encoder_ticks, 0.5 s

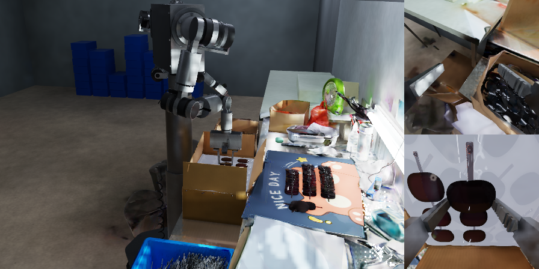R joints 78 -92 49 92 -9 -83 -16, 147 -310 183, 1 1 -100, -84 54 0, 57. L joints -80 -90 107 -97 22 42 -24, 510 432 291, 75 1 -67, -1 -100 -3, 78. Torso joints 367. Base. Camera -563 -1798 923, 35 87 -34, 93 -37 0
2930,1004,2607,3091,1941,1105,1866,57,1136,1022,3262,945,2303,2528,1771,78,367,0,0,2048

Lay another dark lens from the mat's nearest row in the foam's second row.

2928,1003,2605,3029,1935,1169,1878,72,1136,1022,3262,945,2303,2528,1771,78,367,0,0,2048
